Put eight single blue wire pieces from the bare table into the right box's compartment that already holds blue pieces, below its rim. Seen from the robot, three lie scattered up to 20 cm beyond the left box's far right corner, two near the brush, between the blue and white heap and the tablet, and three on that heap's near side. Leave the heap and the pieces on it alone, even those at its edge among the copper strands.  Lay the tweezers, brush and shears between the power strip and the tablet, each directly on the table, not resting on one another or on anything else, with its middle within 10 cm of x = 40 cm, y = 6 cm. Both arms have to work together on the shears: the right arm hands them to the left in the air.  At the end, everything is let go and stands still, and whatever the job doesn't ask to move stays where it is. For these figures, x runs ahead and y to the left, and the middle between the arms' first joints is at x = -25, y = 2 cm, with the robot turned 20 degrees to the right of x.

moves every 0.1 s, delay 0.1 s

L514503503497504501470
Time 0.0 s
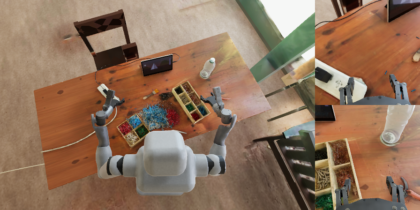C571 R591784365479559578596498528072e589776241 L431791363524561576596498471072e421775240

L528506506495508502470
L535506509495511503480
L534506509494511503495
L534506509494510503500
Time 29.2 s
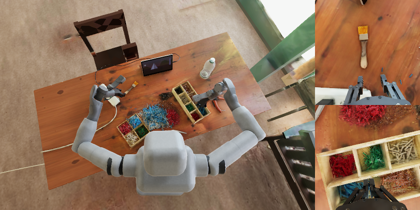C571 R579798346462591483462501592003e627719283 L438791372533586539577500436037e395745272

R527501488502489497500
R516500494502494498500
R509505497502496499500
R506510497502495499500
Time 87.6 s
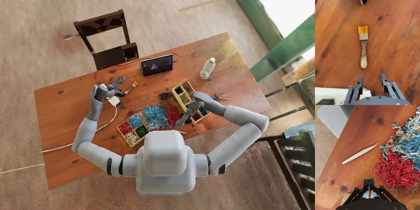C571 R549796316478594474424500565003e622701291 L438791372533586539577500436037e395745272

R530499520499508501500e506494490
R531499521500508501500
R530499521500508500500
R530499519500508500500
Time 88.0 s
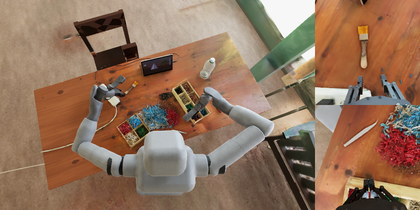C571 R562797325474593475432500573003e625700287 L438791372533586539577500436037e395745272

R530499519500507501500
R531499519500508501500
R530500520500508500500
R530500519499508500500
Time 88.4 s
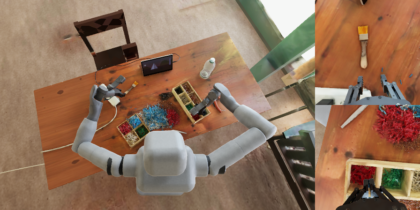C571 R574796333471593478440500580003e627700285 L438791372533586539577500436037e395745272

R527501516499507500500
R524503515500506500500
R517511511500504500500e496500507
R512517507500503500500e495501509
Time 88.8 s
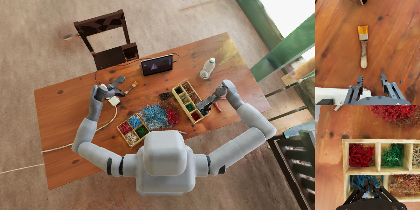C571 R583798339469593480446500584003e627701285 L438791372533586539577500436037e395745272

R508514504
R503512502
R500511500
R499510499
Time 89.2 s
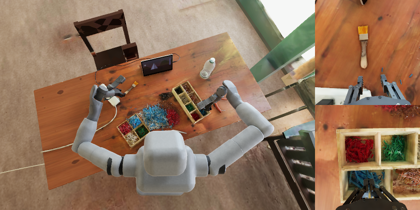C571 R585804341469593481448500585003e625702288 L438791372533586539577500436037e395745272

R499508499
R499507499
R500507500500501500500
R500507500
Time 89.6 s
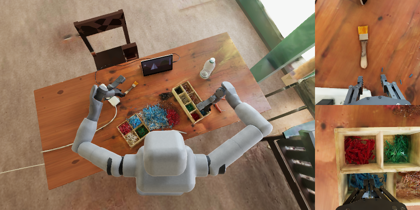C571 R585807341468593481448500585003e624703289 L438791372533586539577500436037e395745272

R500507500
R499505500
hold
hold
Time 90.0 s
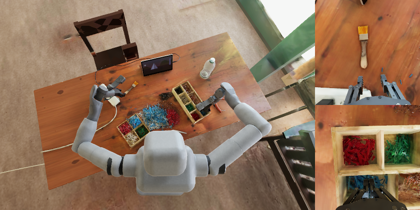C571 R585809341468593481448500586003e624704289 L438791372533586539577500436037e395744272

hold
hold
R500499500500500500520 L505511496497504503475
R500499500500500500520 L510522492494508506475
R500485501500501501514 L511524492494508506484
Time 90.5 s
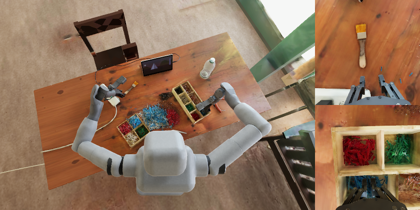C571 R585809340468593481448500586019e624704288 L440795371531589533573500432015e396744274

R501470500 L510520494495507506500
R501465503 L509517495496506505500
R502473504500506501500 L511520494495507506500
R505480504499511502500 L511525492494509507500
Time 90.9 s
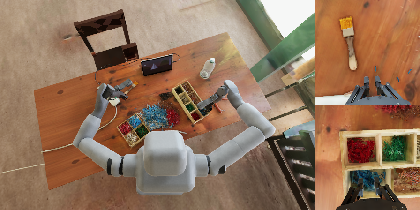C571 R585799340467593481451500587022e626701285 L444802368527593525567501426013e398743279

R509489503499514504500 L508515495497506504500
R510494503499517505500 L502504499
R512498503499519504500
R512499503499518504500
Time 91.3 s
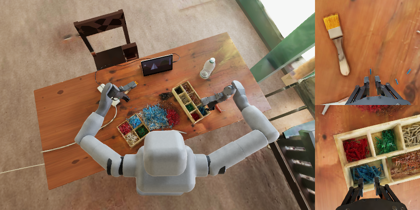C571 R589795342458590489474500597022e630701279 L446808367524595519562500421013e400742282

R512499502500518504500
R512500502500518504500 Le498495502
R511499501500518505500 Le498494502
R511499502500518505500
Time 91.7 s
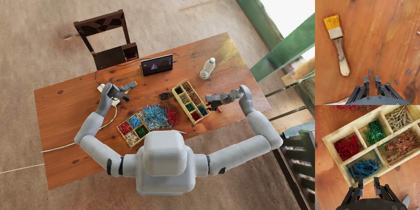C571 R593795343452588499497500600022e633703273 L446808367524595520562501422013e399742282

R511500502500518505500
R511500502501517505500
R511500501501517504500
R511499501501518504500
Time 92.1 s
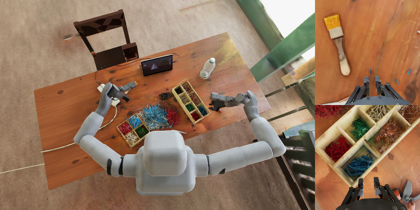C571 R599795345448584514526500596022e636705264 L446807367524595520562501421013e399741282

R510499502502518505500
R511500503503518505500
R511503502502518504500
R511504501502518504500
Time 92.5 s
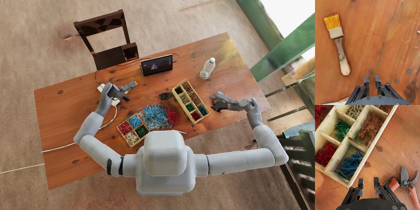C571 R604796347448580531551500586022e638706255 L446807367524595520562501421013e399741282

R510505501503517504500
R511506500502517504500
R510506499502518504500
R510506500503518503500
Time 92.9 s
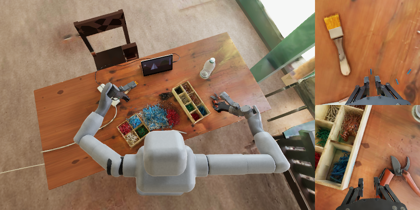C571 R609797349455575548572500569022e638708247 L446807367524595520562501421013e399741282

R510506500503517503500 Le498495502
R510506500503517503500 Le498494502
R509506499503516502500
R507505499503513502500
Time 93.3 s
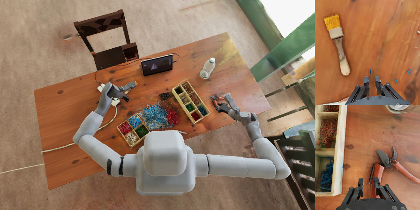C571 R613799350465572560586499551022e638709242 L446807367524595520562501421013e398740283

R505504500502510502500e500496497
R502502499501506501500e500496500
R501503499501505501500
R503503500502508501500
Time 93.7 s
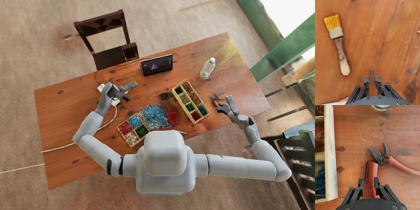C571 R616801350472569567592500539022e638708240 L446807367524595520562501421013e398740283

R505503500502509501500
R504503499502508501500
R502502500501504501500
hold
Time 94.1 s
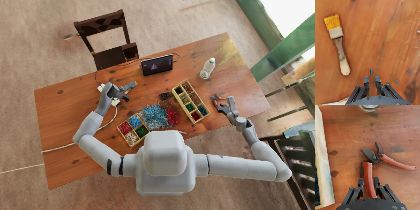C571 R618802351479567571596500528022e638708240 L446807367524595520562501421013e398740283

hold
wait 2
L502507502
L504513503
L506515501
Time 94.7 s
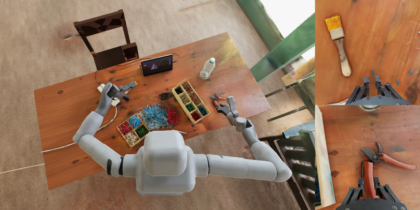C571 R618802350479567571596500528022e638708240 L446809368524595520562501421013e399740283

L503510500
L501508500
L501509500499499500500
L501510500
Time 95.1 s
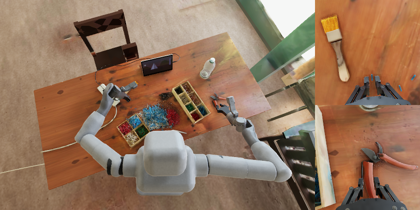C571 R618802350479567571596500528022e638708240 L448813368524595520562501422013e400742284

L501509500
L501509500
L502509500
L501507500
